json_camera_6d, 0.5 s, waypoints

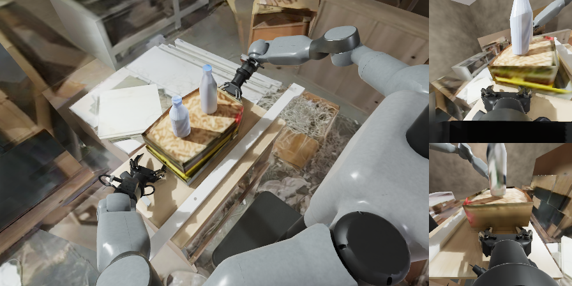R 26 -158 1063, -56 83 0, -78 -52 35, 89. L -230 59 906, 14 -48 86, 94 35 5, 89. Camera 802, 0 -55 -83
{"right": {"position": [0.026, -0.158, 1.063], "rotation": [-0.291, -0.193, -0.937, -0.776, -0.525, 0.349], "gripper": 0.089}, "left": {"position": [-0.230, 0.059, 0.906], "rotation": [0.322, -0.803, -0.501, 0.937, 0.347, 0.045], "gripper": 0.089}}

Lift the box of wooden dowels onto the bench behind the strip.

{"right": {"position": [0.018, -0.153, 1.062], "rotation": [-0.281, -0.208, -0.937, -0.774, -0.529, 0.349], "gripper": 0.089}, "left": {"position": [-0.225, 0.051, 0.911], "rotation": [0.324, -0.788, -0.523, 0.934, 0.353, 0.048], "gripper": 0.089}}
